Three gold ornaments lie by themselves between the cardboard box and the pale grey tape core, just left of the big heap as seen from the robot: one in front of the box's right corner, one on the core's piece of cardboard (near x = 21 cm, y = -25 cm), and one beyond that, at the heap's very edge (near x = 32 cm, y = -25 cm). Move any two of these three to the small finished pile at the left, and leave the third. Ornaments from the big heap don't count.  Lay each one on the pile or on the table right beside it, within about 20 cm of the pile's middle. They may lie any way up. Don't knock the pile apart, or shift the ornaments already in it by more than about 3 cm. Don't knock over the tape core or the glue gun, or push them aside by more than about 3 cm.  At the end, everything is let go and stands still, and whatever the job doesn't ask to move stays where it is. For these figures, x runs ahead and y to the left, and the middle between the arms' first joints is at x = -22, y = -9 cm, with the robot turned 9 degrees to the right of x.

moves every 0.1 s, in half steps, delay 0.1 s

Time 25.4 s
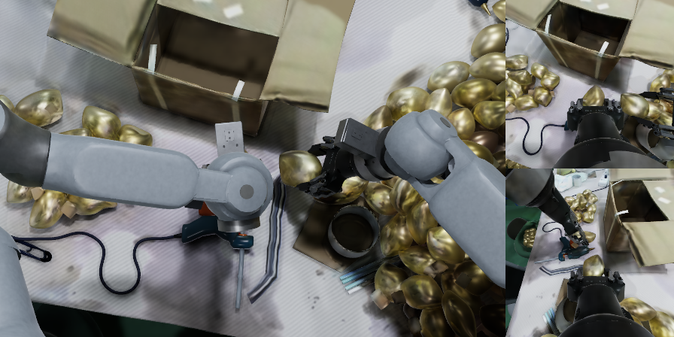C573 R520798336450585515529501596060e615725259 L491800338496593537599500511059e409694314

R452500505 L453496476500506500490
R433498504501500496490 L435498469498506499490
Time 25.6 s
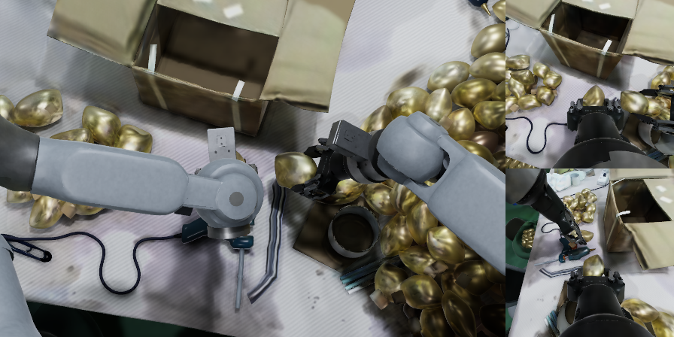C573 R517798336451586515531501595060e617716264 L487799336497593537600500509059e405693313

R454498503e481454550 L464496477
R457500508 L461498478500504500490e465480479
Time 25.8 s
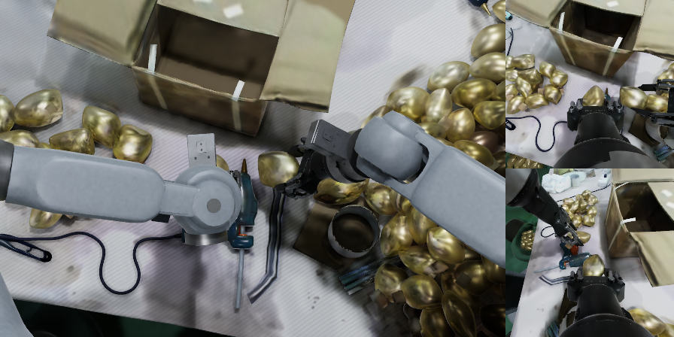C573 R509798336452586516531500595060e614711271 L480799333497593536600500507059e398691309

R445500517501502498490 L451498477500506500490e453480471
R426500517e450474559 L433502473499504502490
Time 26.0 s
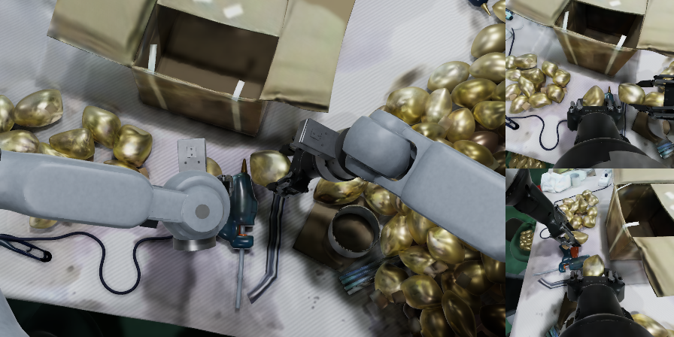C573 R506798337452586516532500595060e611709275 L477799331498593537600499506059e395690307

R457500515 L460500480
R459500515503502499490 L460500480500504500490
